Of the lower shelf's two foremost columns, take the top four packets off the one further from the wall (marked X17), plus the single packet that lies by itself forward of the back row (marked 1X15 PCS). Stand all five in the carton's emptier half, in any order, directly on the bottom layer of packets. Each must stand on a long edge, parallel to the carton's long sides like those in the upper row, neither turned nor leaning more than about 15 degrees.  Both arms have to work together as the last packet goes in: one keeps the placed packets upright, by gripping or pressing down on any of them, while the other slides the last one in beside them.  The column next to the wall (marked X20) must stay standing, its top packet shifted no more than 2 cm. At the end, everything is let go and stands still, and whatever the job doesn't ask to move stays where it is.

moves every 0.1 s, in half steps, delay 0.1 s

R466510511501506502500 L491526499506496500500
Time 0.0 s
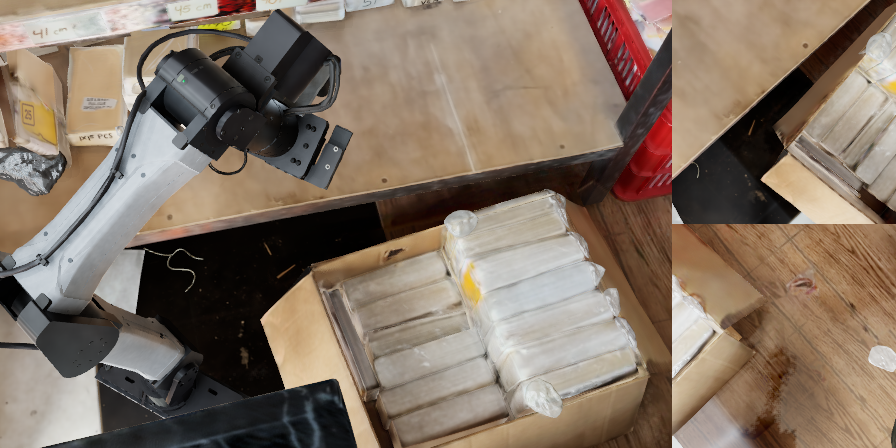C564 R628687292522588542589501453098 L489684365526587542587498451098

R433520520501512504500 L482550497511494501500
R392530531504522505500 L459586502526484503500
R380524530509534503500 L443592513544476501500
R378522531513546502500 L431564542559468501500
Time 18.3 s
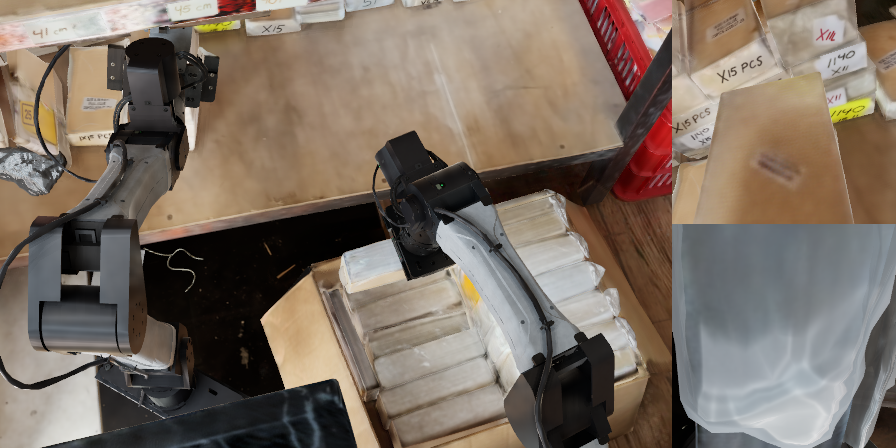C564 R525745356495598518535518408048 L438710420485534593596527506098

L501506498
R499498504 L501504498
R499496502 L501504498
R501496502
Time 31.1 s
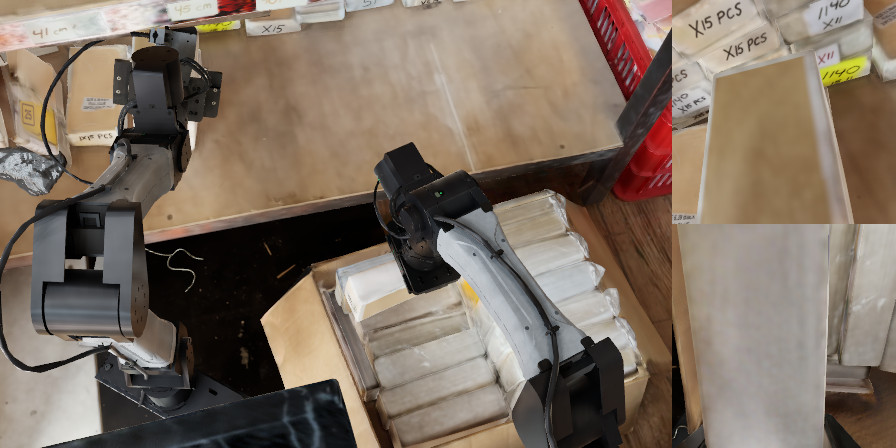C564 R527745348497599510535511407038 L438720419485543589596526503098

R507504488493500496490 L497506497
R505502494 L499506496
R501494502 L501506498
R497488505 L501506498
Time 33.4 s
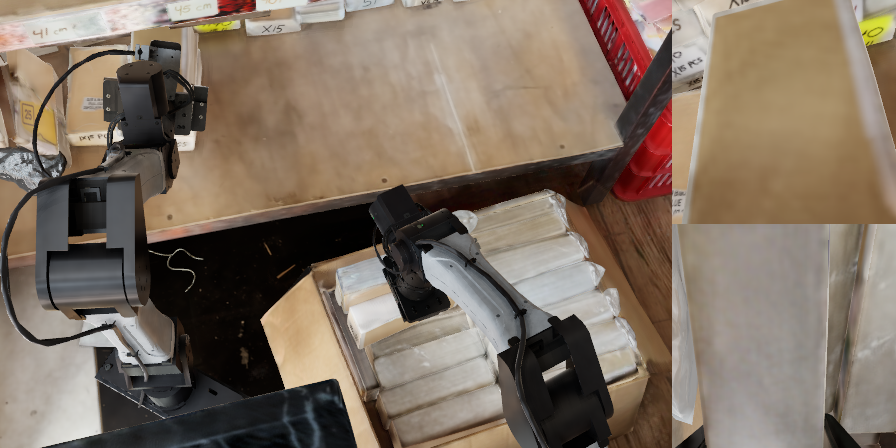C564 R527773347499600506536506407038 L432732420488548587598518504098

R499522504 L505524509509498462500
R499520504 L506508506509500474500
R499516504502500501514 L505490509510500484472
R499512504502500501510 L504484511510500491472
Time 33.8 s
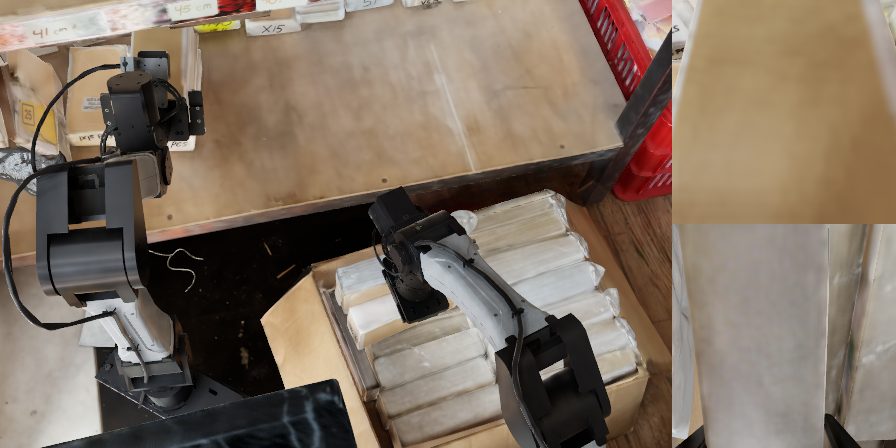C564 R527773347499600506536506407039 L431737419493549587600505505096

R501512504502500501508 L501468510508500493478
R504514499 L502450508508498493478
R505490494 L502432501508498493478
R504466493 L503414495508498493490
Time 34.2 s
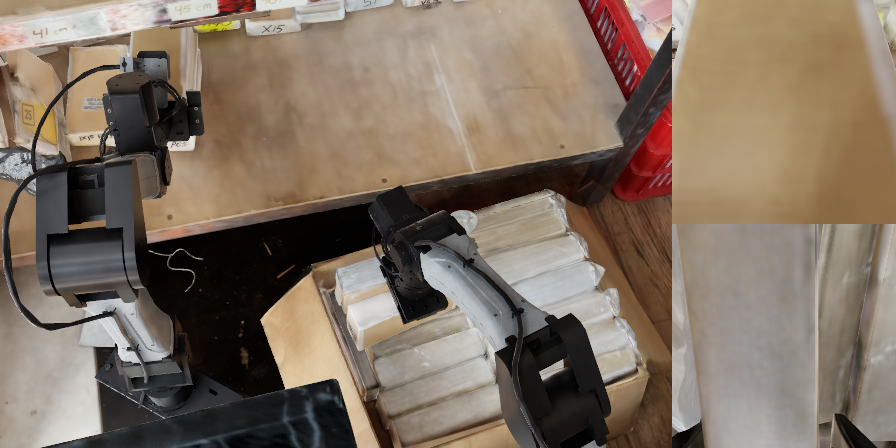C564 R527773348498600508535508407048 L432737419494550586600503505093

R505430490 L533416490511510495490
R507392488 L562418491515522495490
R520358483519502509507 L613420486520540496490
R535338477540504515507 L656422477522556495490
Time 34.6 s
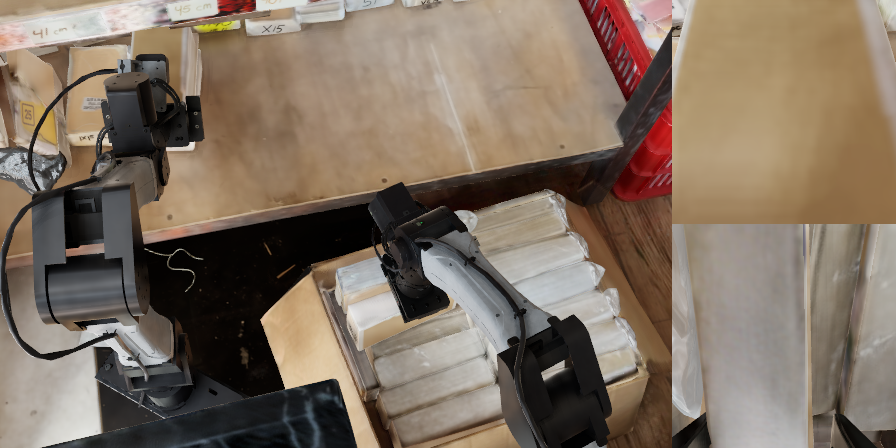C564 R527766347498600508535508407051 L435735413497555583600502502093

R549354468557508522513 L687422468524566495490
R543378491573510528509 L692420464525570494490
R540406509580512530514 L684420458525568492490
R542418521583514531510 L677418456524564490490
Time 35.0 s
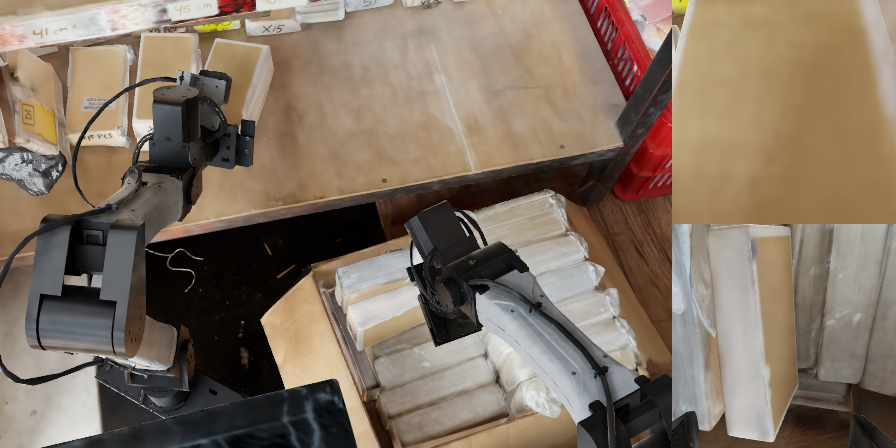C564 R534748336491596528533529410065 L460735405522558579597499474093

R540408528588516534514 L668416440521558487490
R540392529593516536509 L664416427516552485490
R538382530595514536513 L654420409509546483490
R542376527595514536509 L647426401502540479490
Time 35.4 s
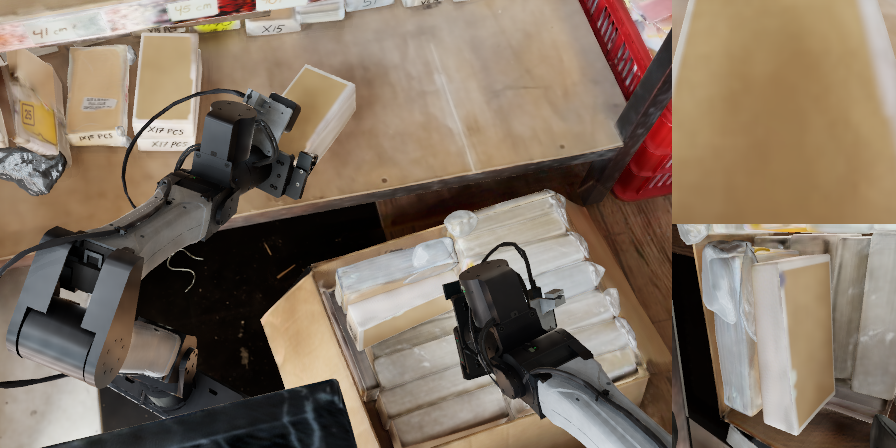C564 R542741332483580558522561424083 L484734393544560566585496447093

R538378536595514536513 L635430394497534478490
R538380543595514536509 L626432392495530476490
R517404570575510527505 L617428391495528476490
R500426590556506520500 L615424392494526475490
